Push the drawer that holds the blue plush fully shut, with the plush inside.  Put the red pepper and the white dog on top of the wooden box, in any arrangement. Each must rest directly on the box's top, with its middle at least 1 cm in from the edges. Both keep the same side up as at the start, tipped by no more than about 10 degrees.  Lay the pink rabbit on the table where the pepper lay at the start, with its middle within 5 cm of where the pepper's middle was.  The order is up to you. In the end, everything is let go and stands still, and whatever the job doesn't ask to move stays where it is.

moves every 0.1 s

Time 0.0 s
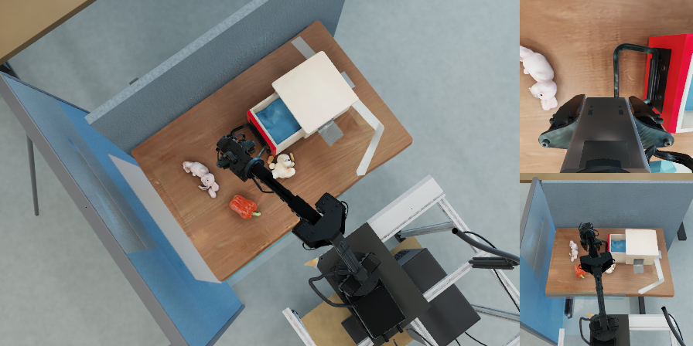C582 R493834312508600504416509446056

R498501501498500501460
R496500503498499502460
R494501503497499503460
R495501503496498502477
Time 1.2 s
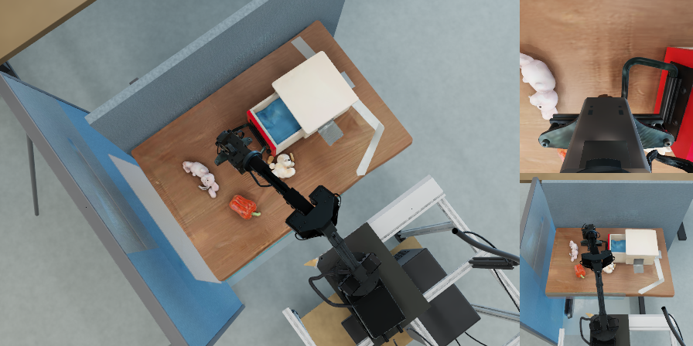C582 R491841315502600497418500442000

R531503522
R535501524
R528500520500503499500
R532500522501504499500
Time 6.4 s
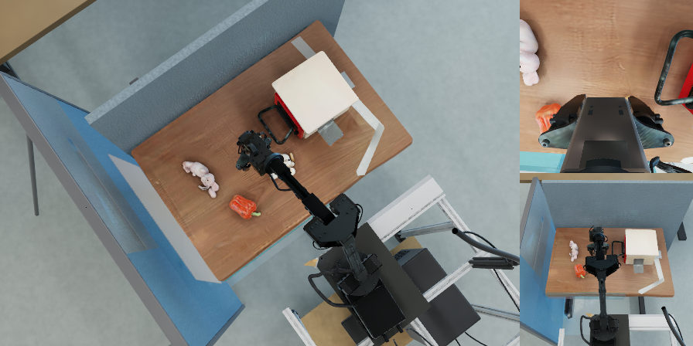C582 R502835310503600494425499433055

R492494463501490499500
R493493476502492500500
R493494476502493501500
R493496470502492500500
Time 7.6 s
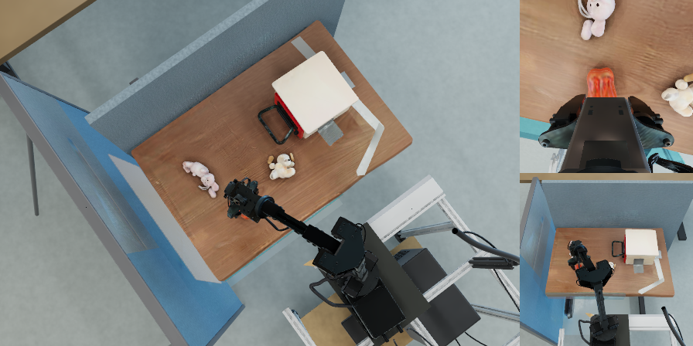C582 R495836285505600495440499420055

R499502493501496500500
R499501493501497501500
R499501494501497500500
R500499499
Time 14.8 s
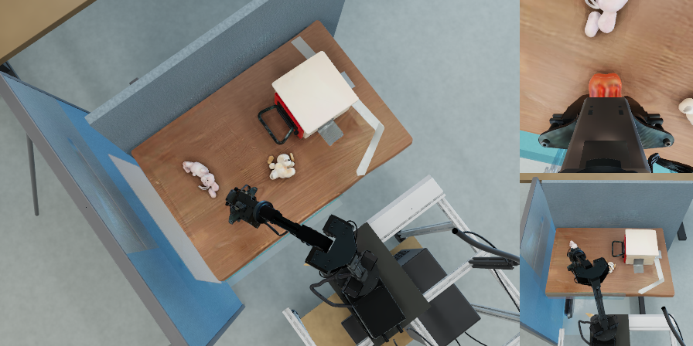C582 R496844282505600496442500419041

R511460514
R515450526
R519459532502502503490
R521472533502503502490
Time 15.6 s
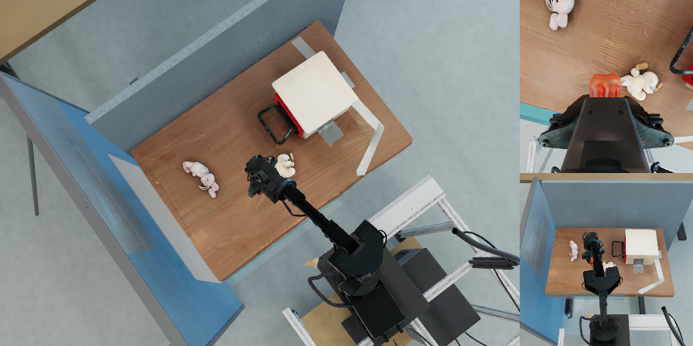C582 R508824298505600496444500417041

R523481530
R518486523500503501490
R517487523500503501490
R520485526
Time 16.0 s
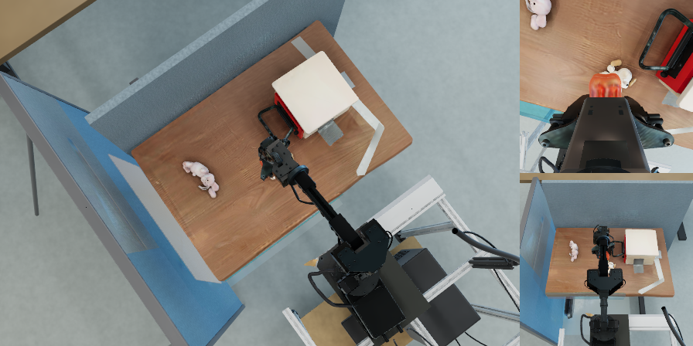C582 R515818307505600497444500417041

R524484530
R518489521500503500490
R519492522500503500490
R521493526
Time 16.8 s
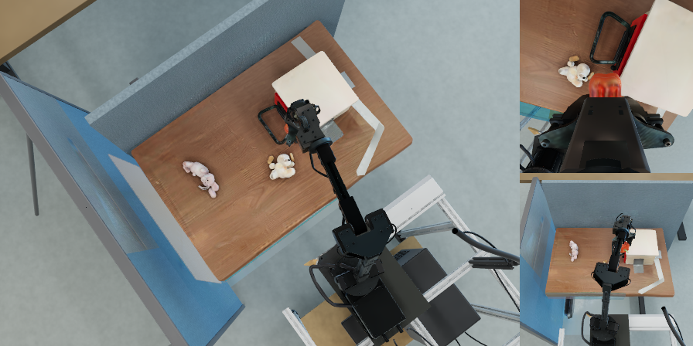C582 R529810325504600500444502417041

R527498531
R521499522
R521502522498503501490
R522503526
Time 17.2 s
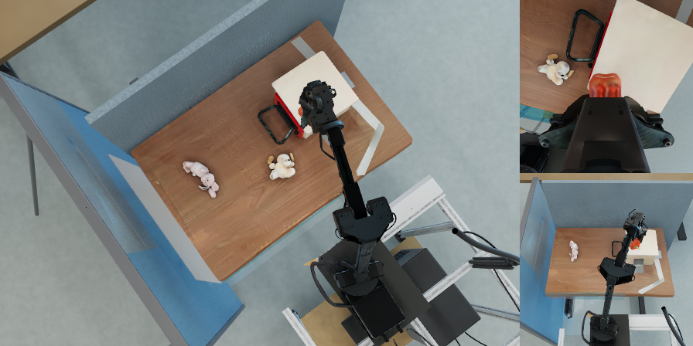C582 R536809335504600500443502418041

R526504530
R520505520
R520507520
R520507523
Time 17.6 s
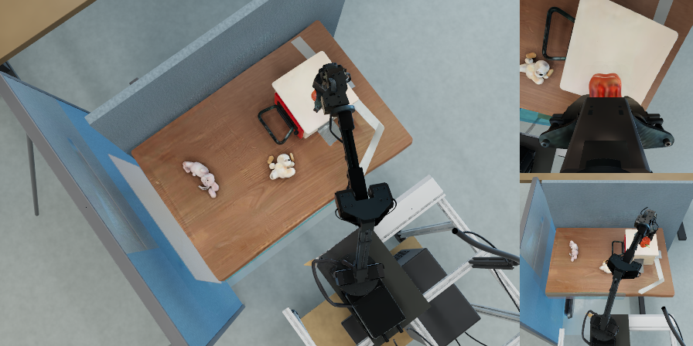C582 R544809344505600500443503418041

R520509523
R517510517
R511513510
R506514505
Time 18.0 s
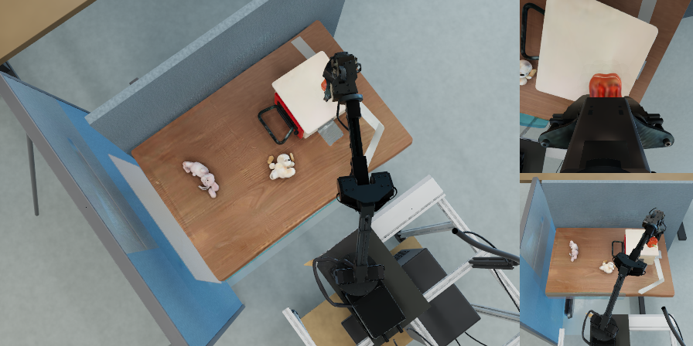C582 R549813349505600498442502419041

R503514503
R502512503
R502512502
R502512502
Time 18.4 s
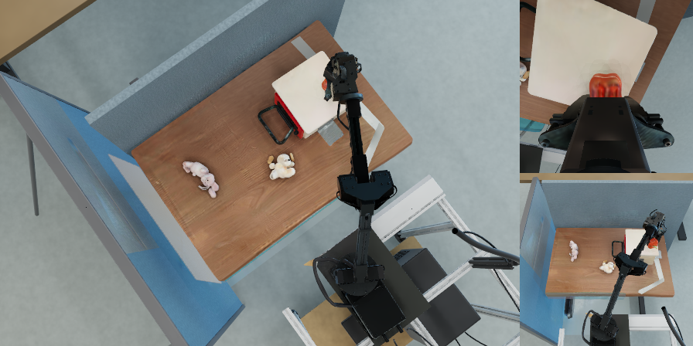C582 R550815350505600499442502419041

R502511501
R499509500
R497509500
R498506500499500501515
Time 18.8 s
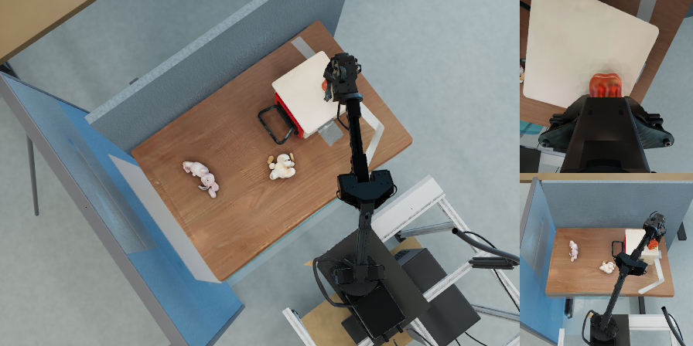C582 R550817350505600499442502419042

R498505500499500501515
R498504500499500501513
R498504500
R498504500
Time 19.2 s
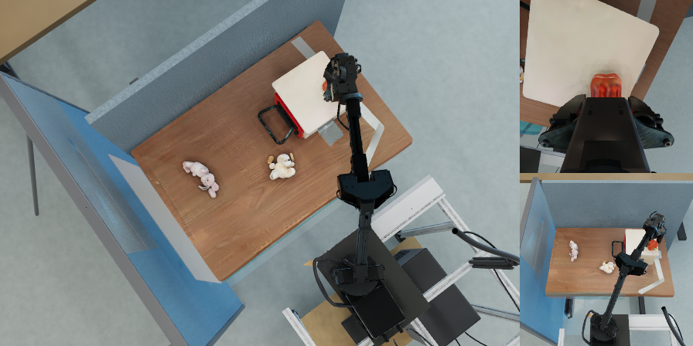C582 R550818350505600499442502419055

R499504500
R498504499
R498504500
R499504500
R499504500
R499504500
R498504500
R499504500
R498504500
R498504500
R499504500
R499503500
R499503500
R498503500
R498504500
R499504500
R499503500
R499504500
R499504500
R498503500
R498503500
R498504500
R498504500
R499503500
R499504500
R498504500
R498504499
R499490500
R499477500
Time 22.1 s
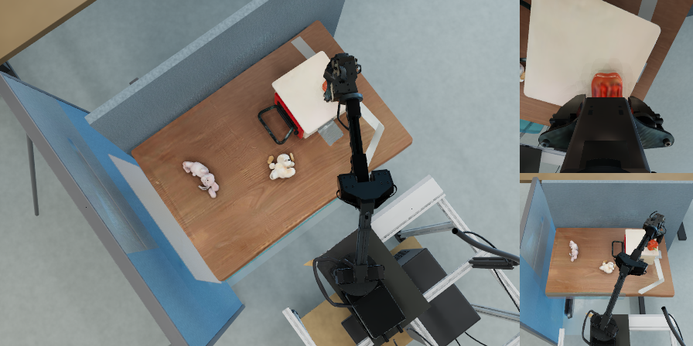C582 R550816350505600498442501419055

R493468495500494501500
R487467491500487501500
R480481482500485501500
R474494476502486502500
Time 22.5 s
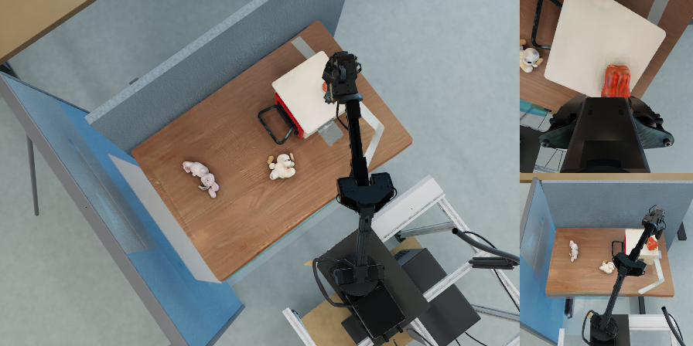C582 R547809346505600497452500412055

R470499470501485502500
R471504470500485501500
R472508472501485501500
R473510472501485501500
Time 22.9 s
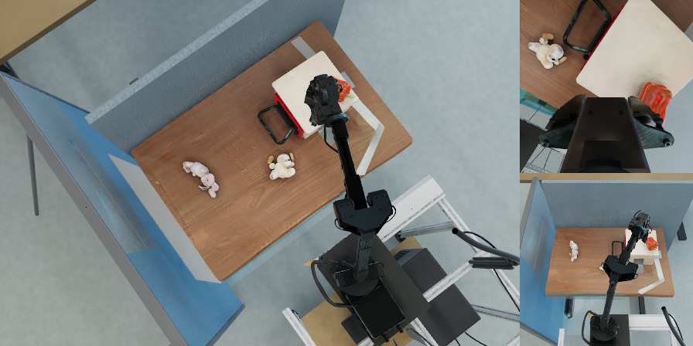C582 R537813335505600497469499405055

R474513473500485501500
R475515473500484501500
R476517474500485501500
R477518474500485500500
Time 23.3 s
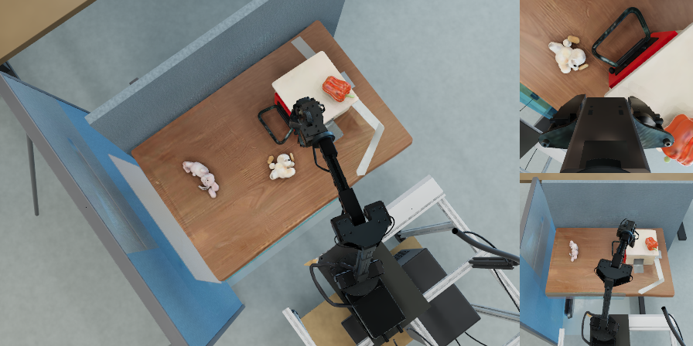C582 R529820326505600498488499401055

R477519474500485500500
R477519474500485501500
R477519475500484501500
R478520474500485500500
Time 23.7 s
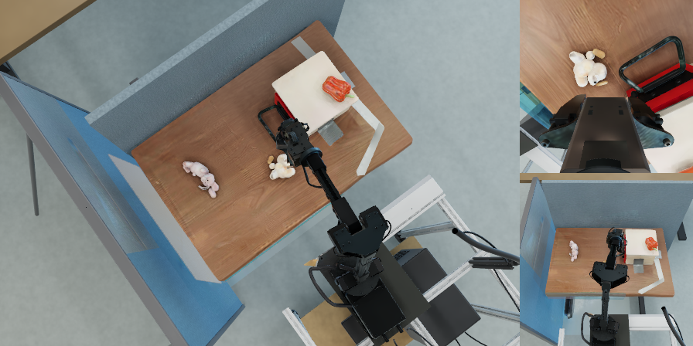C582 R521828317504600500506499400055

R480518476500487500500
R485512483499490500500
R488511487500491500500
R490512489500492500500
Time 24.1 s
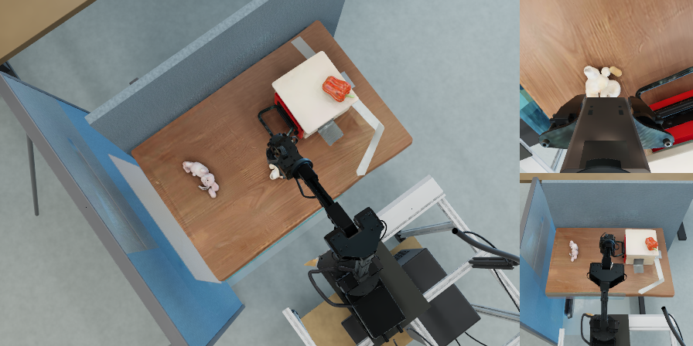C582 R516833311504600500518500402055

R491511488499492499500
R492510491499493499500
R493509492499494500500
R494508493500495500500
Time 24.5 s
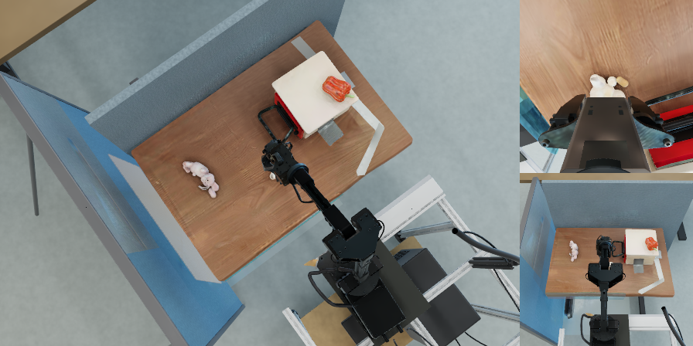C582 R513835308503600502525501403055

R495507493500496500500
R495507493499496499500
R496506495499497499500
R499504497
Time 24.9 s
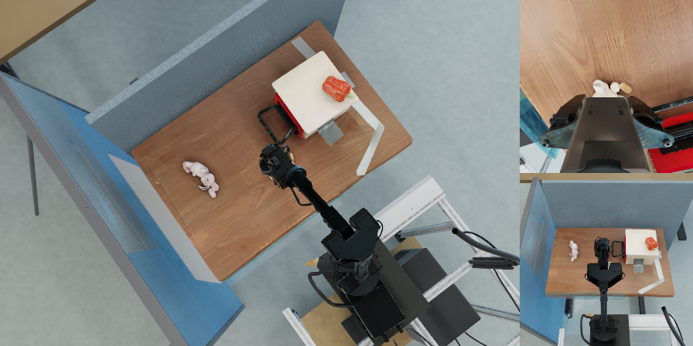C582 R512837306502600502527501404055

R502504499
R502504500
R501504500
R501503499
R501503500
R500503500
R501503500
R500503500
R501503500
R500503499
R500503499
R500503500
R501503499
R501503500
R500502500
R501503500
R501503500
R501503500
R500502500
R500502499
R500503499
R501503499
R501502500
R500503500
R500503500
R501503500
R501512499
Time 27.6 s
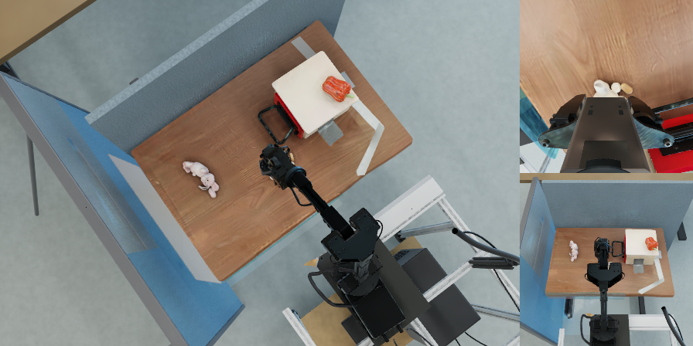C582 R511837307502600503528502404055

R501519499
R502521497499501499500
R502514498
R502511498
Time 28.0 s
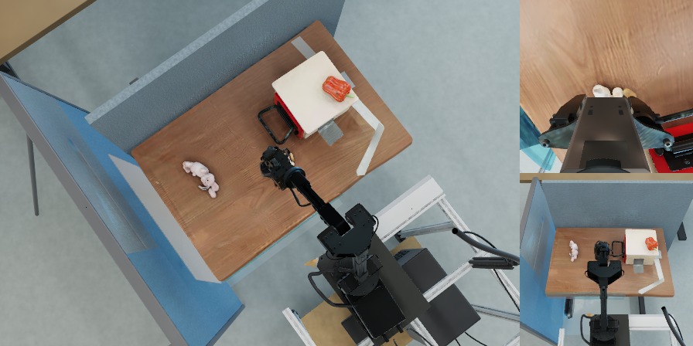C582 R512842306502600503528502404055

R501511499
R501512499
R501512499
R501511499
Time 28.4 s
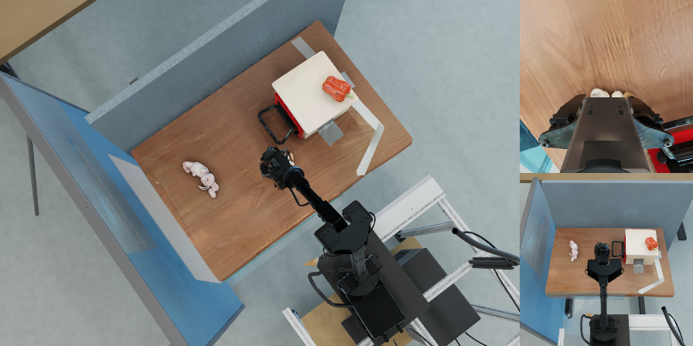C582 R512846306502600503528502404055

R502510499
R501509498
R501508498
R501506499499500499460
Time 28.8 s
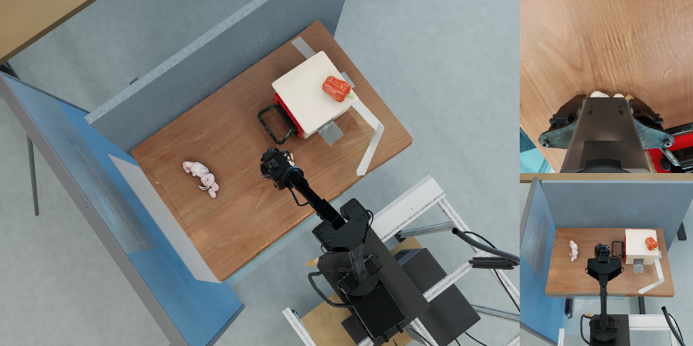C582 R512848306502600503528502404048

R501505499498499499460
R501504499499500499460
R500503499499500499469
R500503499499500499469
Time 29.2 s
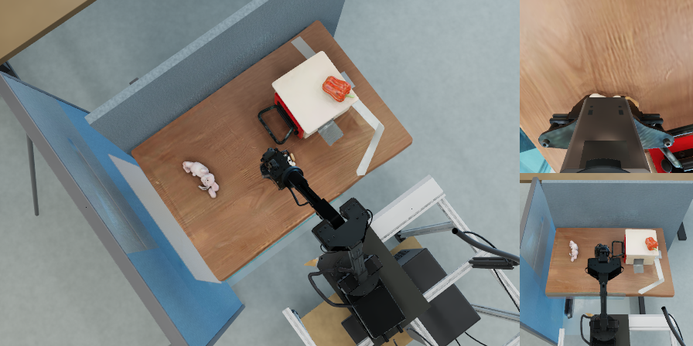C582 R512848306503600502528502404032

R501503499499500499469
R501502499
R501502499
R500503499
R500503499
R501502499
R501503499
R500502499
R500502499
R501503499
R501502500
R500502499
R500502499
R501502499
R501502500
R501503499
R500503499
R500502500
R501502499
R501502500
R501503499
R500502499
R501502499
R501502499
R500503499
R500503499
R501488500
R502474501499498500490
R504458508500496500490
R505445516502495501490
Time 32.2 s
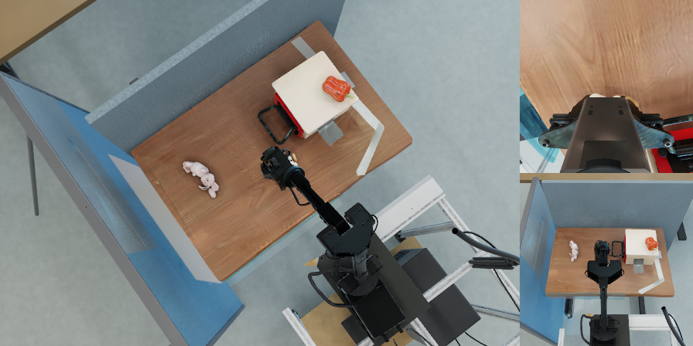C582 R513839305506600498533496406032

R507441523503496502490
R512444528502497502490
R517452536502497502490
R520460542502498501490
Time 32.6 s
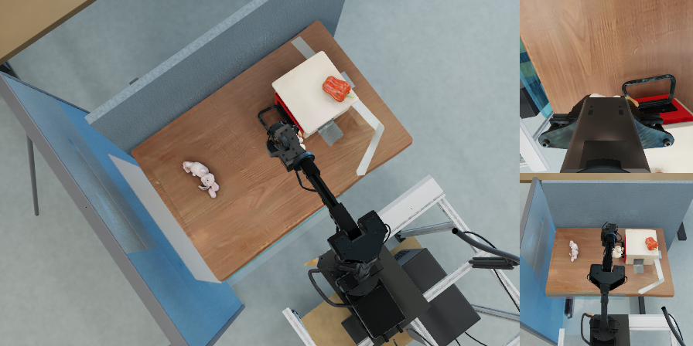C582 R516818316503600501542500409032

R522476541501500501490
R521490538500500500490
R522499536498500499490
R514501523
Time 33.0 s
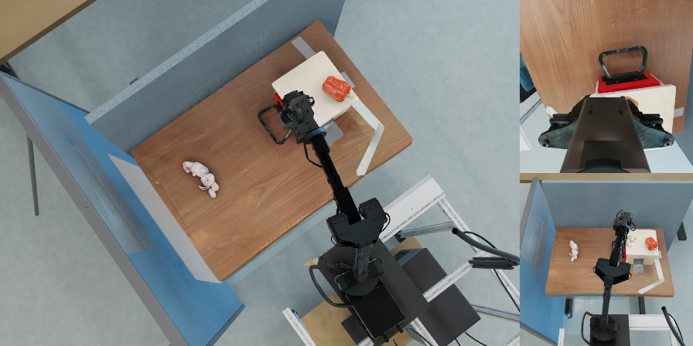C582 R523811330503600504544503410032

R514508521498501500490
R513511523498498500490
R513512523
R511510514
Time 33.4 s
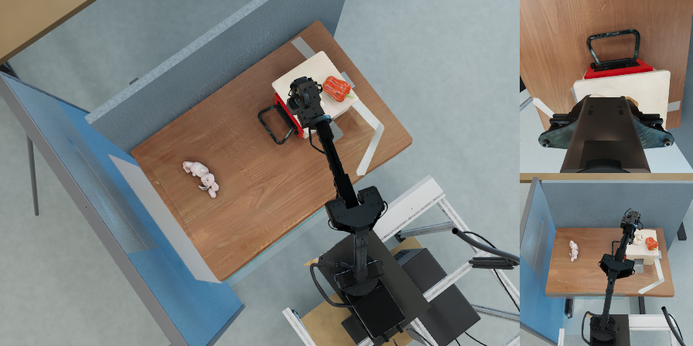C582 R527814338503600504546502411032

R505511506
R502513503
R502514502
R502513502
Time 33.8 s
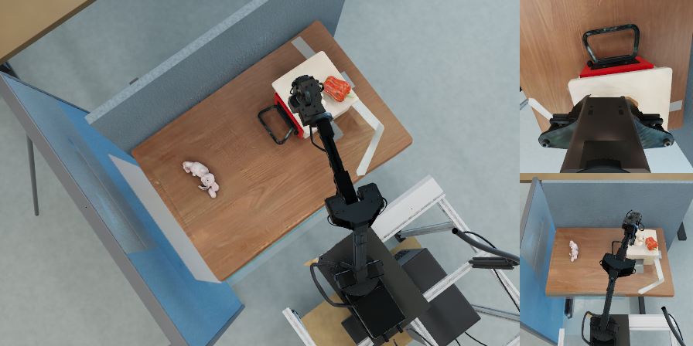C582 R527817339503600504545502411032

R502513501
R502511501
R503511501
R500509500
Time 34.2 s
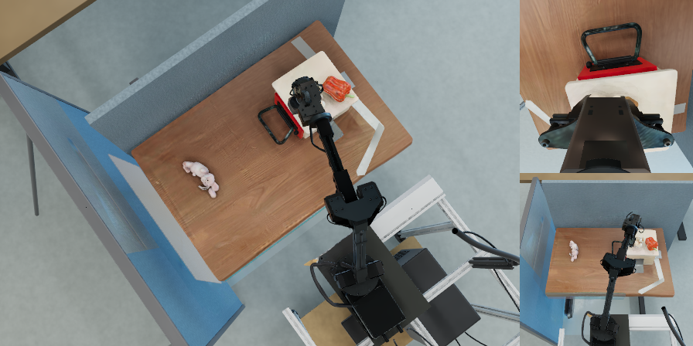C582 R527820339503600504545502411032

R498508499
R498506499499500500525
R499505500499500500525
R499505500499500500520
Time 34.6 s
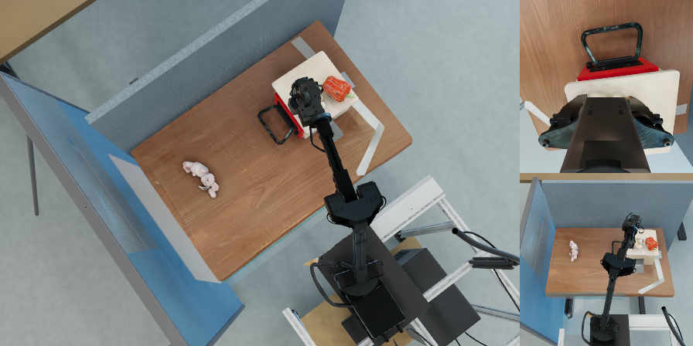C582 R527821339503600504545502411053

R499504499
R499504499
R500504500
R500503500
R499503500
R500503500
R499503500
R499503500
R500503500
R500503500
R500503500
R499503500
R499503500
R499503499
R499503499
R499503500
R500504500
R500503500
R499503500
R499503500
R499503499
R499503500
R500503500
R499503500
R499503500
R499503500
R499503500
R499503499
R499503500
R499491500
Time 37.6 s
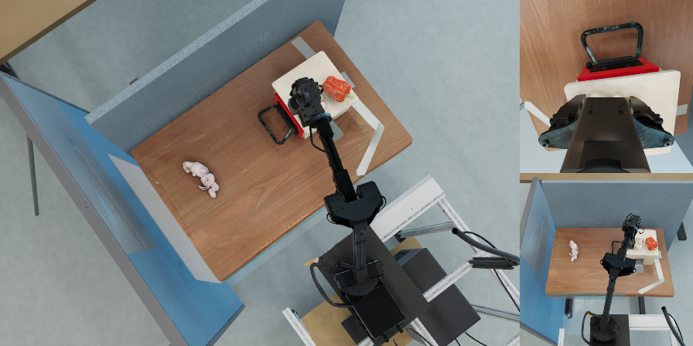C582 R527821339504600503545501411055

R499477500
R493467498499505501500
R488463496500511501500
R478478490501512501500
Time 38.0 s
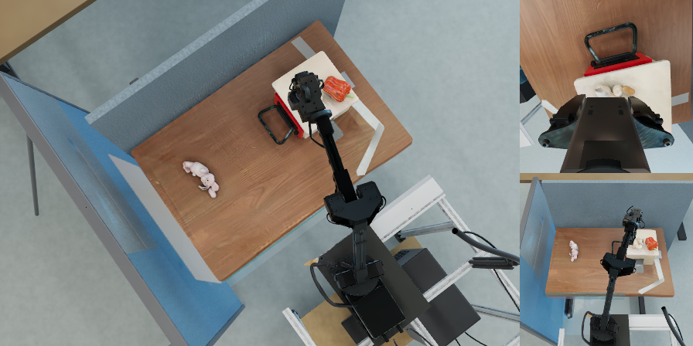C582 R527812338505600500533499406055

R467494485501510501500
R462499481500509501500
R461505479500509501500
R461509479500509501500
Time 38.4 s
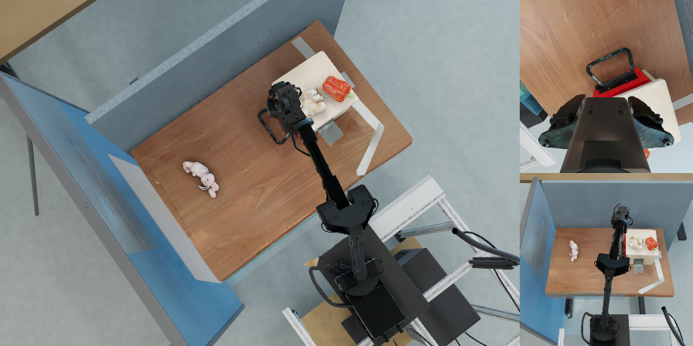C582 R515812333505600500515500401055

R462510479499509500500
R475506485499503500500
R476509485499503500500
R471514484499510501500
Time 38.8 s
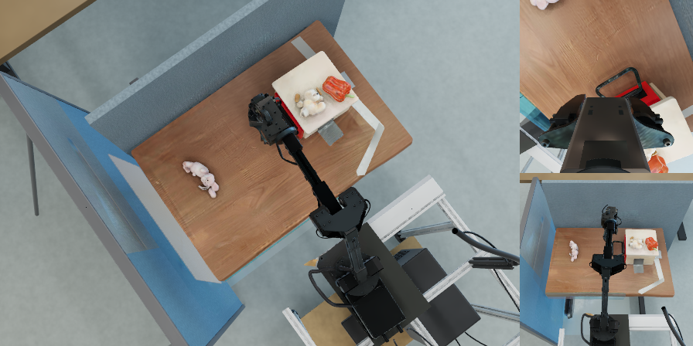C582 R506814327504600501502500400055

R467517481499510501500
R476512485499504500500
R477513485499504500500
R472518483499510500500
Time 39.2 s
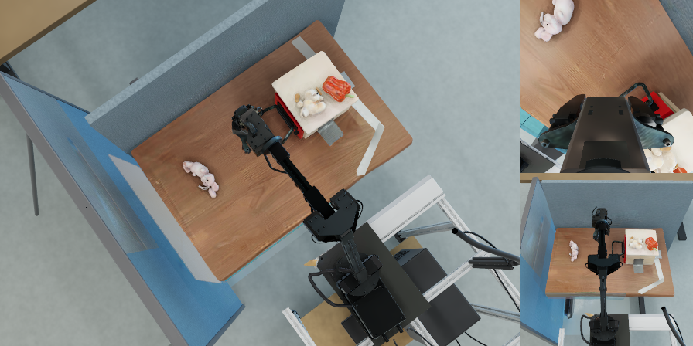C582 R497817323503600502487502401055

R468522480498510499500
R477516485498504499500
R477516485498504499500
R473517484499510500500
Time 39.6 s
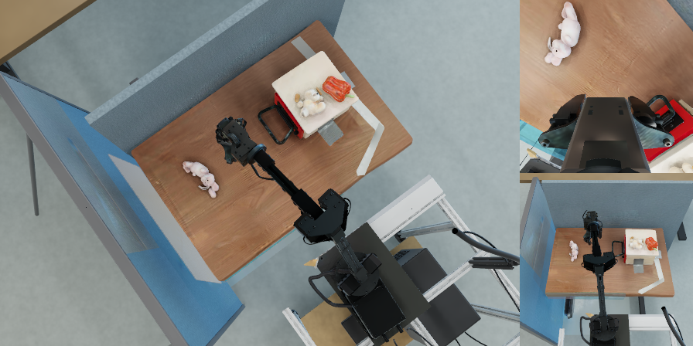C582 R489823317504600499474500404055

R468521481499510500500
R477513486500504500500
R476513486500504500500
R472514485500510500500
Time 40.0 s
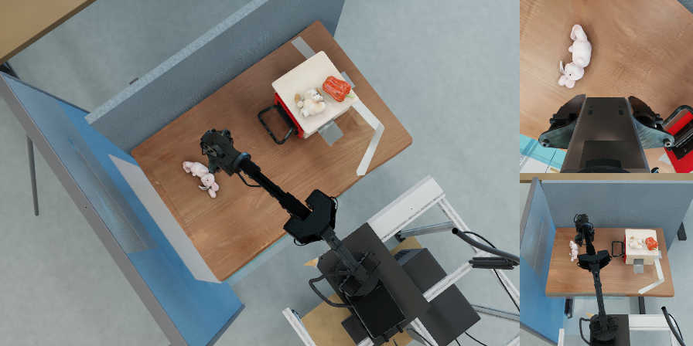C582 R481829312504600498460500408055

R470517484499508500500
R476515486499504500500
R482514489500504500500
R484513491500505500500
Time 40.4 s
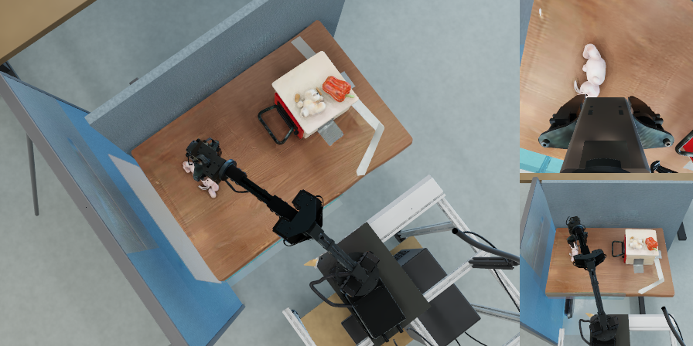C582 R474834308504600497451500413055

R485512491500504500500
R487511493500503500500
R489508494500502500500
R490507495500502501500
